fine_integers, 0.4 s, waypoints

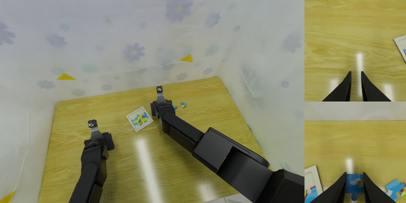R 567 -16 41, 65 10 -76, 17 -99 1, 27. L 389 242 67, 62 18 -77, 28 -96 0, 17. Base. Camera 218 24 678, 50 -1 -87, 0 -100 1
56660,-1646,4089,-28896,-2581,-10791,2692,38885,24164,6737,-28358,-4018,-10295,1661,0,0,0

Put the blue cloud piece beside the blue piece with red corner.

57522,-4124,3107,-29073,-1482,-11130,2410,38904,24149,6727,-28355,-3996,-10277,1649,0,-1,-3
